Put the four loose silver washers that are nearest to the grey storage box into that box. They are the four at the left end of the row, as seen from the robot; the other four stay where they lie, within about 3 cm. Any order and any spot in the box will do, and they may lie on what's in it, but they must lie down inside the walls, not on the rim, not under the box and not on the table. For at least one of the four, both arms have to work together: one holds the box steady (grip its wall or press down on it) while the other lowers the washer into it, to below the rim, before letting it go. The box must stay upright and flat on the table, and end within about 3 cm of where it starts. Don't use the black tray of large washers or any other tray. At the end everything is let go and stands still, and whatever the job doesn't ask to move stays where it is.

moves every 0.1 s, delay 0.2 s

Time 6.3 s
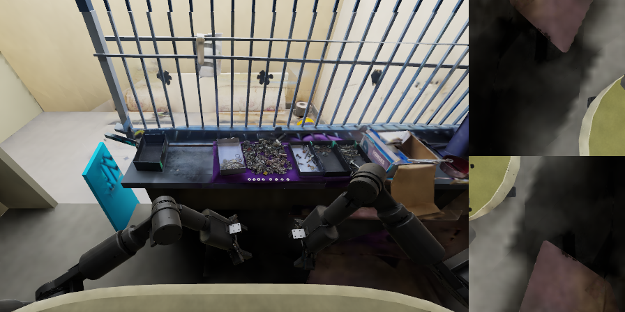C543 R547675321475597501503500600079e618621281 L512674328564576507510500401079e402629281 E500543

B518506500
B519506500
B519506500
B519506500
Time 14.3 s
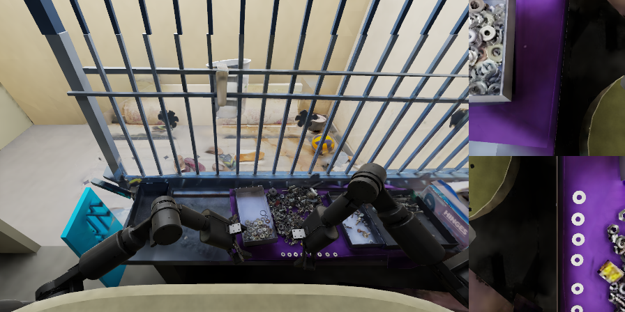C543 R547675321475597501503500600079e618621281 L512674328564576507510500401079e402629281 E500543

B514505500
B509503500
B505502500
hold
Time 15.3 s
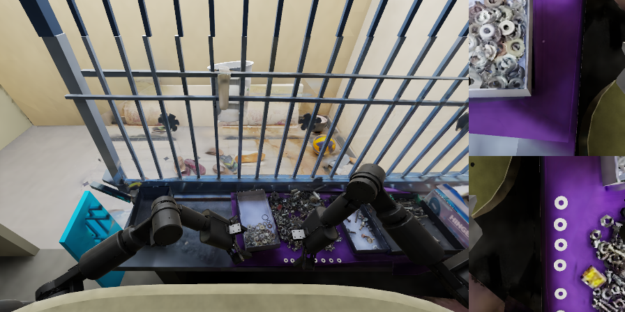C543 R547676321476597501502500600054e616621281 L512675328564577507510500401062e403629281 E500543

R498528505500500485479 L505514504500500500475e510502495
R498530506500500483500 L506515505500500500495e511502495
R500528504500500490500 L506514504500500500505
R498524502 L506512504
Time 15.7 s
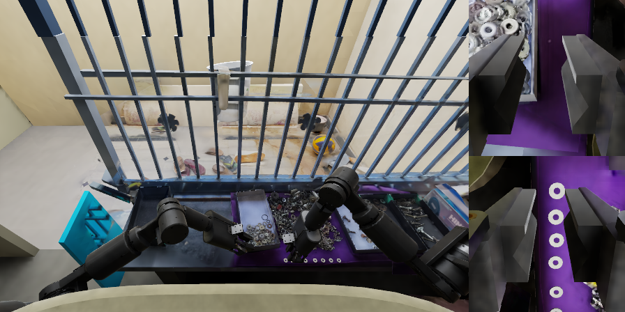C543 R548688323498600500502500600018e608621284 L514681330564577506510500401023e405629280 E500543

R500521501 L504510504
R500517500 L503508503
R500510500 L502504502
R500506500 L501503501
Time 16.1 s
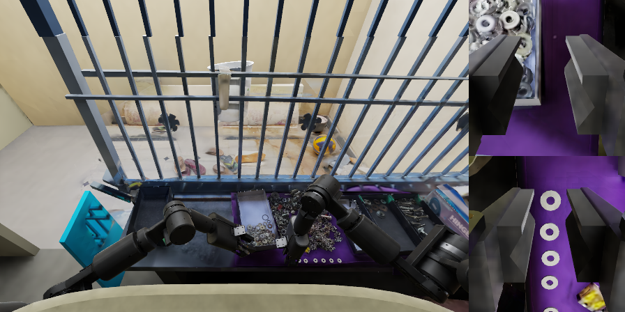C543 R547695324500600500502500600018e603622284 L515685331564577507510500401024e407629280 E500543

R500503500
hold
hold
hold
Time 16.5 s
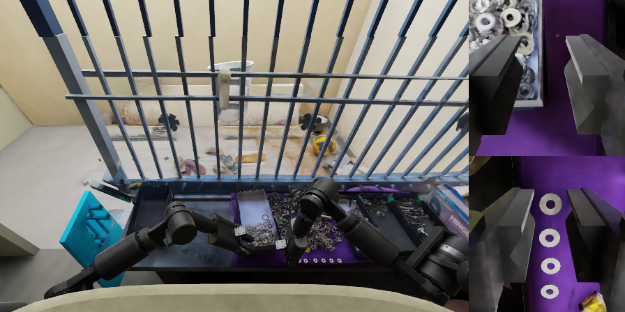C543 R547698324500600500502500600018e603623283 L516686332564577507510500401024e408629280 E500543

R501505500500500500496 L501503500
R501509500 L501505500
R501508500 L502510501500499500500
R501506500 L503515502
R500504500 L502514501
R500504500 L502512501
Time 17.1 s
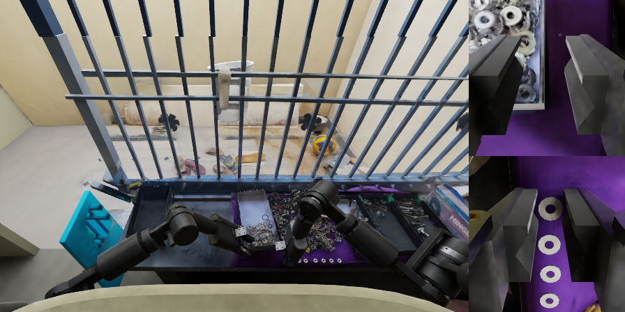C543 R547700324499600500502500600015e603623282 L517690332564577507511500401024e408629280 E500543

R500503500 L501508501
L501505500
R500501500500500500492 L501502500500499500476
R500501500500500500492 L500500500500499500476
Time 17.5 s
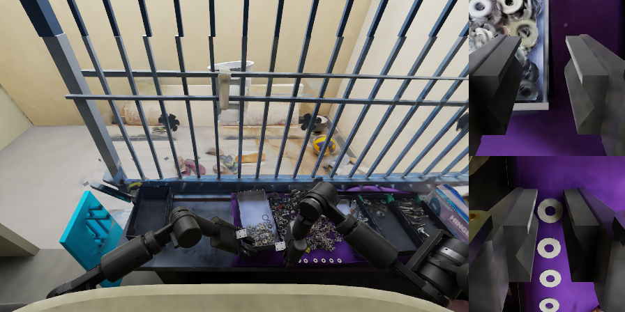C543 R547701324499600500502500600015e603623282 L517694333564577508511501401024e409630279 E500543

R501501501500500500495 L500501500500500500486
R503502499
R501498499
hold
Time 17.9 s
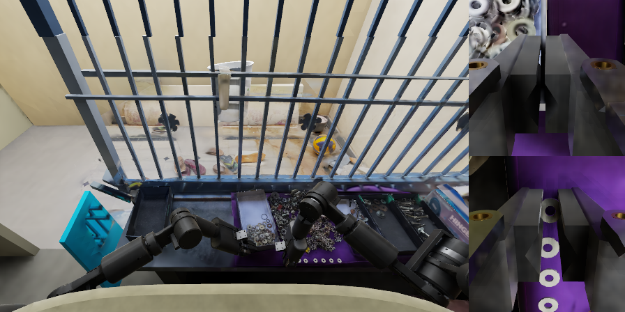C543 R547701324499600500502500600008e603623282 L517694333564577508512500401003e409630279 E500543

hold
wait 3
R500495500
R500489500
R499476500
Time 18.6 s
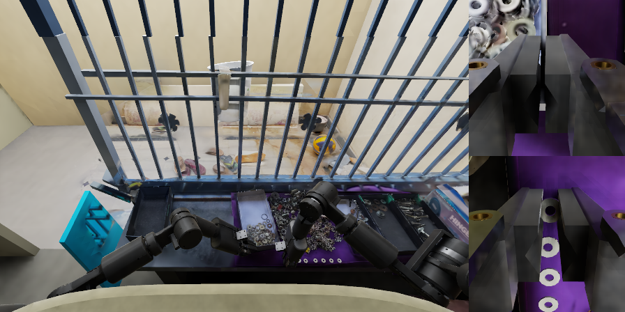C543 R547701323500600500502500600008e603623283 L517694333564577508512500401003e409630279 E500543

R498465501
R491469510504498502500
R484476519507497504500
R478487528510496505500
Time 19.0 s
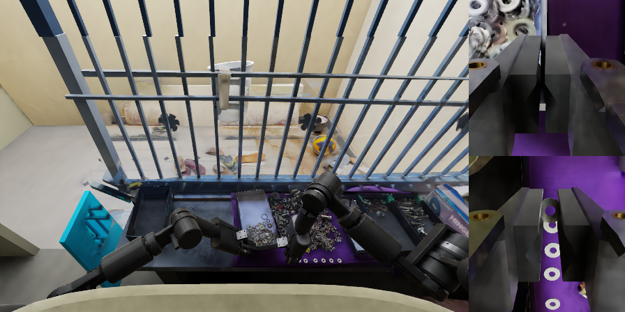C543 R546689325499600502501498600008e603621285 L517694333564577508512500401003e409630279 E500543

R473495535512496507500
R473499536512496507500
R475500535512495506500
R480505527509496505500
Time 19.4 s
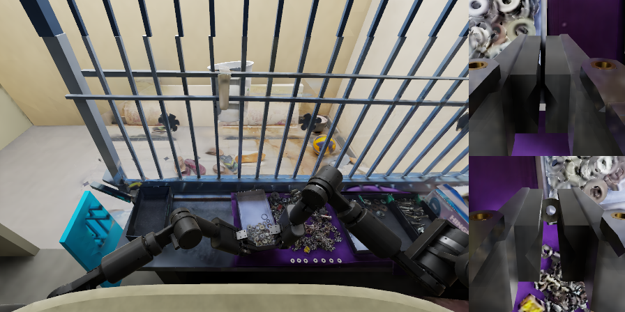C543 R536685339489598518496481598008e602620287 L517694333564577508512500401003e409630279 E500543

R485510520507498504500
R490512512504499503500
R494512506502499501500
R497511504
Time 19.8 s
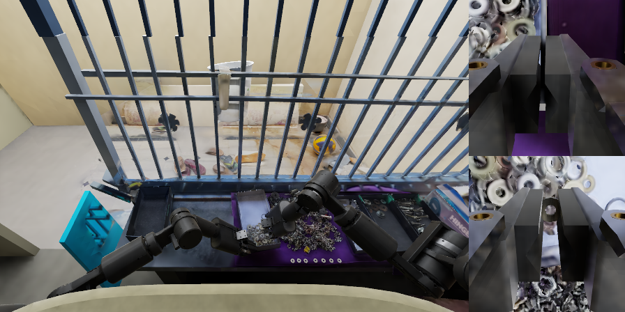C543 R529688348483594528494470595008e601621285 L517694333564577508512500401003e409630279 E500543

R498512502501499501500
R499511501
R500510500
R500505500
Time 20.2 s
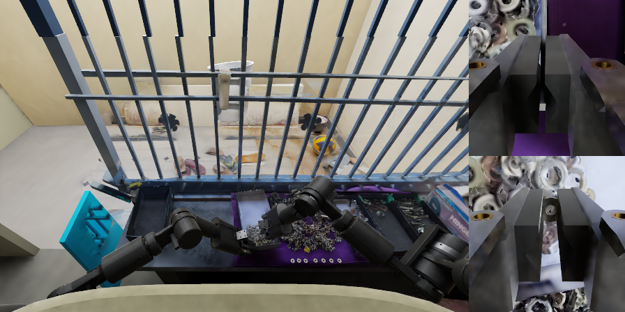C543 R528693349481594529493469595008e601622284 L517694333564577508512500401003e409630279 E500543

hold
hold
hold
R500500500500500500506
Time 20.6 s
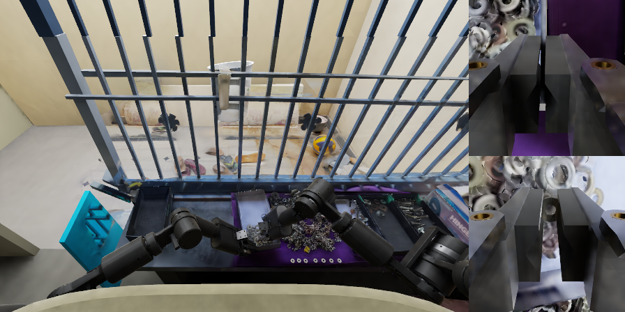C543 R528694349481594529493469595008e601623283 L517694333564577508512500401003e409630279 E500543

R500500500500500500506
R500494500500500500505
R501487500
R509481491498501499505
R516476484497502498505
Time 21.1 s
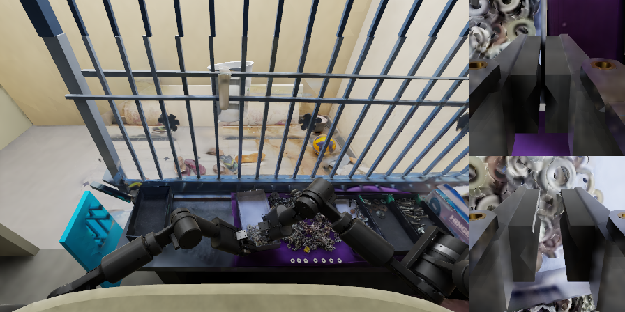C543 R528692348481594529492469595012e602622284 L517694333564577508512500401003e409630279 E500543

R528485473492503495507
R538496464486505492505
R540500462484507491500
R539501463484507491500
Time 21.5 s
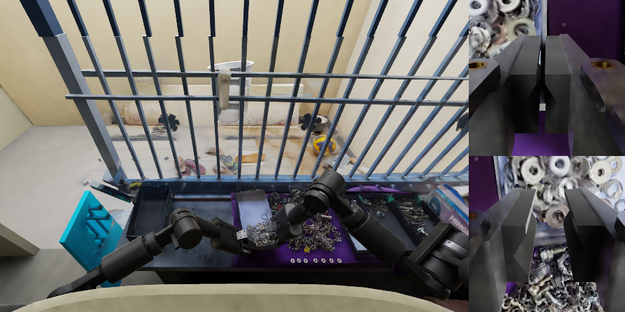C543 R539686337489598517495482598018e605621285 L517694333564577508512500401003e409630279 E500543

R531512470489504493500
R522522478494502496500
R513526487497501498500
R505525496
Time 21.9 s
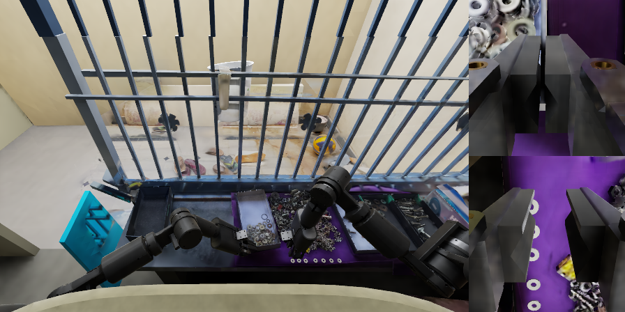C543 R551688326499600503501497600018e607620286 L517694333564577508512500401003e409630279 E500543

R501519499
R500512499
R500505500
hold
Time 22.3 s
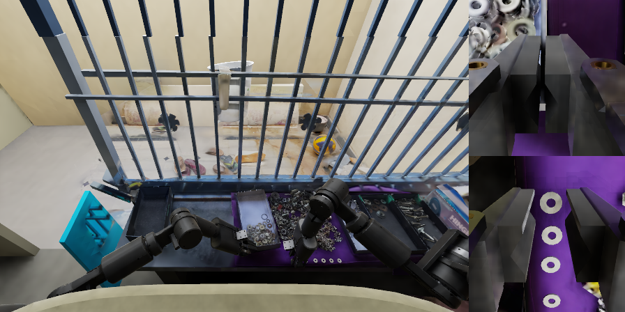C543 R553698323500600501502499600018e609623282 L517694333564577508512500401003e409630279 E500543

hold
hold
R500504499500500500496
R500507499
R501507500
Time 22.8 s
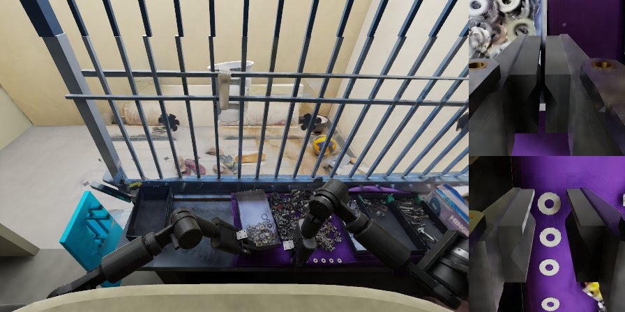C543 R553699324500600501502499600018e609623281 L517694333564577508512500401003e409630279 E500543

R501505500
R500504500
R500503500
R500503500
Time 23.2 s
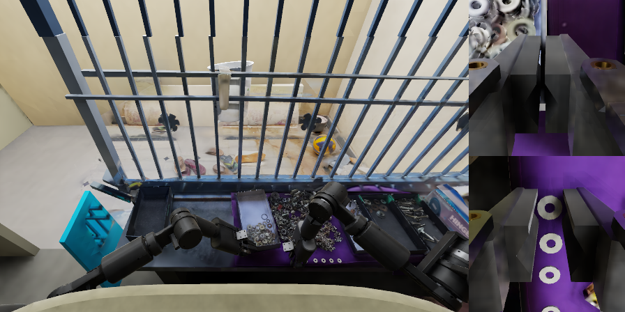C543 R554701323500600501502499600014e609623281 L517694333564577508512500401003e409630279 E500543

R500502500
R500501500500500500492
R500501500500500500492
R500502498499500500495
hold
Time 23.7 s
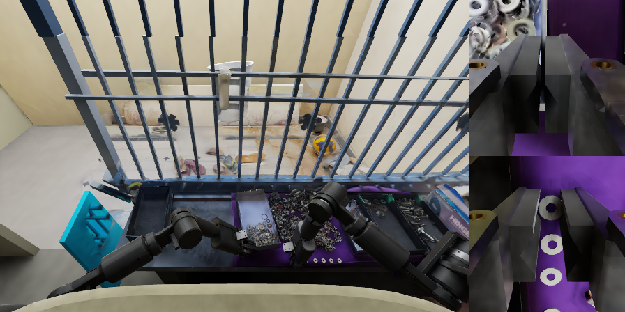C543 R554701324500600501502499600007e609623281 L517694333564577508512500401003e409630279 E500543

hold
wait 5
R500495500
R500489500
R494477499501500500500
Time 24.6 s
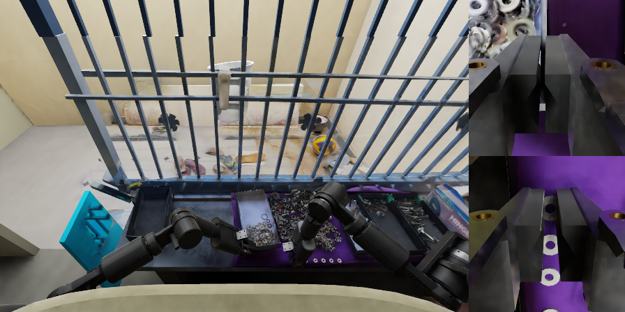C543 R554701323500600500502500600007e608623281 L517694333564577508512500401003e409630279 E500543

R488467498502500501500
R480468508505498503500
R476473516507497504500
R475484528510496505500
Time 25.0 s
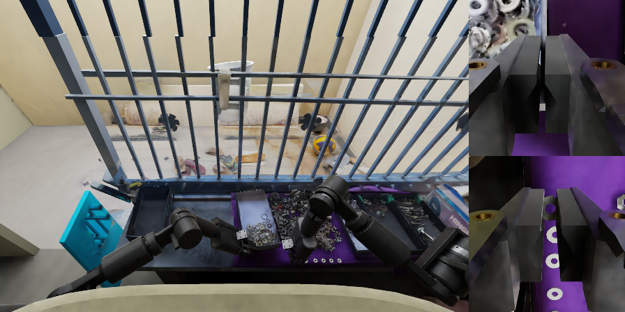C543 R549690324499600503500497600007e607622283 L517694333564577508512500401003e409630279 E500543

R477495538512496506500
R479499539512496506500
R480500538512496506500
R484506529509497505500
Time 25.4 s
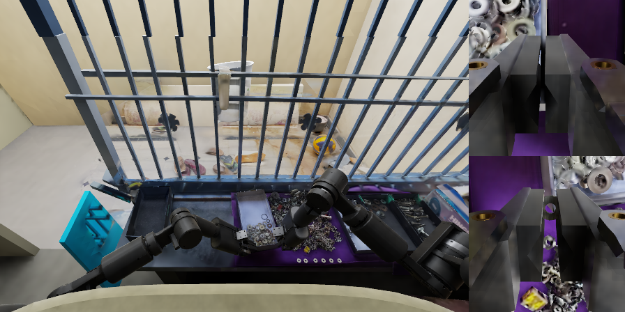C543 R540685336491598517496482598007e605621285 L517694333564577508512500401003e409630279 E500543

R488511522507497504500
R493512513504498502500
R497512507
R498513503501500501500
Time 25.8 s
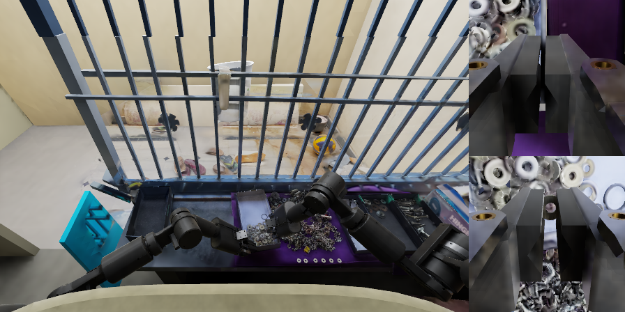C543 R533688349483594530493469595007e605622284 L517694333564577508512500401003e409630279 E500543

R499513501
R501512500
R500509500
R500505500
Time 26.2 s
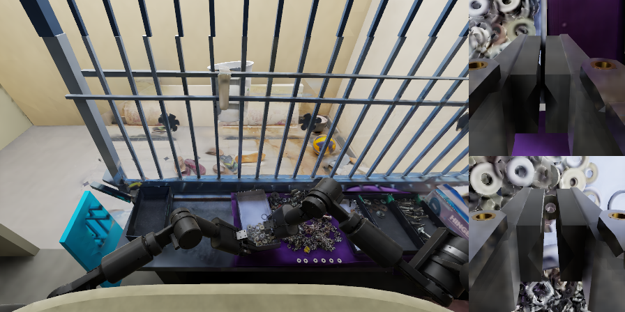C543 R533693350482593531493468594007e605623283 L517694333564577508512500401003e409630279 E500543

hold
hold
hold
R500500500500500500507
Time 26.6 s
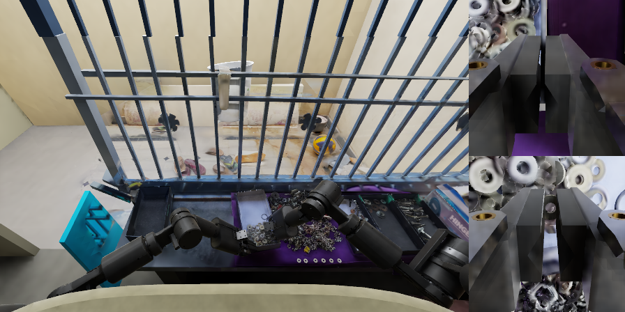C543 R533695350482593531493468594007e605623282 L517694333564577508512500401003e409630279 E500543

R500499500500500500507
R500493500500500500506
R501487500
R508479492499500499500
R516474485497501498500
